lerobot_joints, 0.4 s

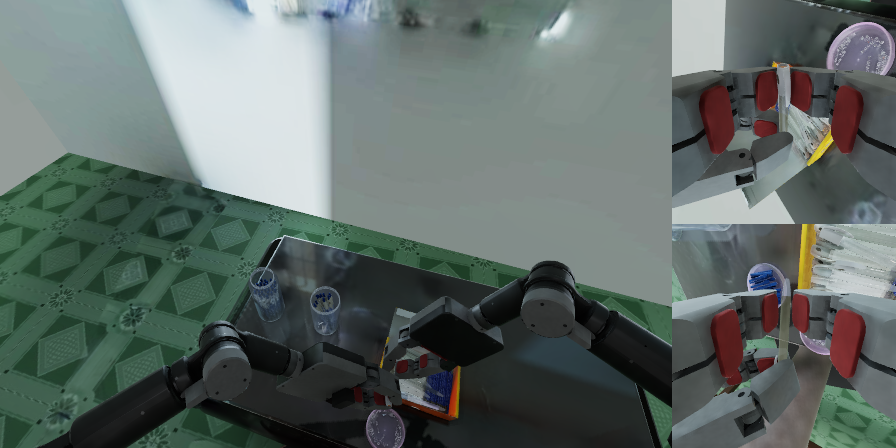R joints -74 79 -140 96 40 -77 -115, 340 -133 137, -4 48 -87, -30 -84 -45, 22. L joints -92 -106 144 -79 -26 55 130, 271 -128 153, -3 -76 -64, -7 65 -76, 13. Torso joints 12. Base. Camera 81 0 927, 67 0 -74, 1 -100 1
{"right_j1.pos": -73.8, "right_j2.pos": 78.7, "right_j3.pos": -139.7, "right_j4.pos": 96.0, "right_j5.pos": 40.1, "right_j6.pos": -76.9, "right_j7.pos": -115.4, "right_grip.pos": 20, "left_j1.pos": -91.9, "left_j2.pos": -106.4, "left_j3.pos": 144.0, "left_j4.pos": -78.5, "left_j5.pos": -26.5, "left_j6.pos": 55.4, "left_j7.pos": 130.5, "left_grip.pos": 13, "t1.pos": 12.1, "forward.pos": 0.0, "left.pos": 0.0, "turn_left.pos": 0.0}

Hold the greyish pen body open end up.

{"right_j1.pos": -73.8, "right_j2.pos": 78.7, "right_j3.pos": -139.7, "right_j4.pos": 96.0, "right_j5.pos": 40.1, "right_j6.pos": -76.9, "right_j7.pos": -115.4, "right_grip.pos": 28, "left_j1.pos": -91.9, "left_j2.pos": -106.4, "left_j3.pos": 144.0, "left_j4.pos": -78.5, "left_j5.pos": -26.5, "left_j6.pos": 55.4, "left_j7.pos": 130.5, "left_grip.pos": 12, "t1.pos": 12.1, "forward.pos": -0.1, "left.pos": 0.1, "turn_left.pos": 0.0}
